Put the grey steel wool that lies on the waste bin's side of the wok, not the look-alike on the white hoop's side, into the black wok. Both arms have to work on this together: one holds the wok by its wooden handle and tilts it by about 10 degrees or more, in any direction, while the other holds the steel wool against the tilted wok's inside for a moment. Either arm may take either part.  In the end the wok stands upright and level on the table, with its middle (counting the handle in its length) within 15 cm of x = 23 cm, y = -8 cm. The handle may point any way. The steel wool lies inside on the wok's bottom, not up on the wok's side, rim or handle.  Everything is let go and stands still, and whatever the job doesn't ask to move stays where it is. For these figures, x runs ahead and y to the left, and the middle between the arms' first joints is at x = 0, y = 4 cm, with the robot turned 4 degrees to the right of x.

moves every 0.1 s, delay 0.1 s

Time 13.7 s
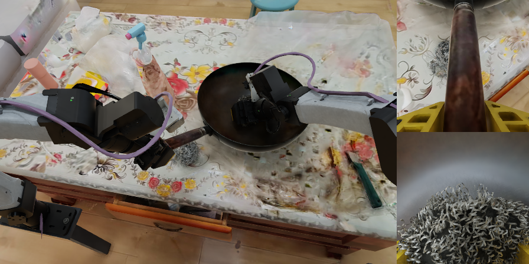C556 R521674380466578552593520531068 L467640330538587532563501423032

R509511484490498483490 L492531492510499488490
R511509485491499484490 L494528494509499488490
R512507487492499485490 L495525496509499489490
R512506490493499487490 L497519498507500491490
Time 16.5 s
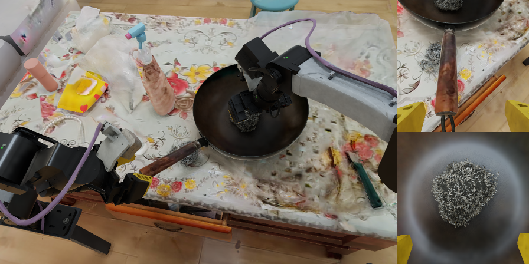C556 R524654367486593534594502534093 L458633315561569540561491422070

R506455500506502503500 L476521503504498513500
R506458500506501503500 L477521504504498513500
R505459502507501503500 L478522505504498513500
R505461502507502504500 L479524506504498513500
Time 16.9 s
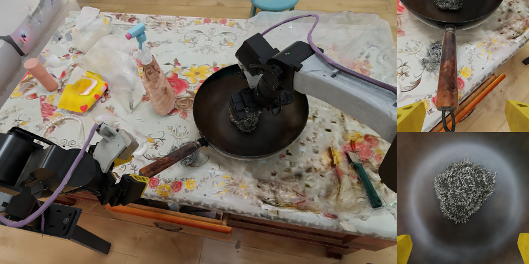C556 R524652367486593534594502534093 L456631315561569540561491422070

R505462503507502504500 L479525506504498513500
R505462503507502504500 L480525506504498512500
R505464503507501503500 L480525506504498512500
R505465503506501503500 L480525506504498512500
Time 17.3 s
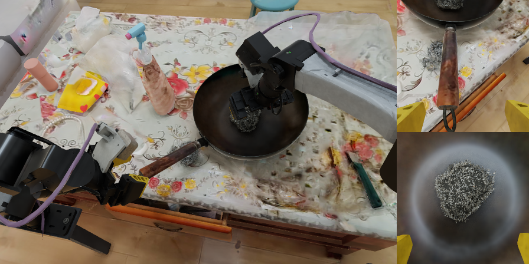C556 R524651367486593534594502534093 L456631315560569540561491422070

R505465503506502503500 L480525506504498512500
R504465503506502503500 L480526506504498513500
R504465504507502503500 L481526506504498513500
R504467503507501503500 L481526506504498513500
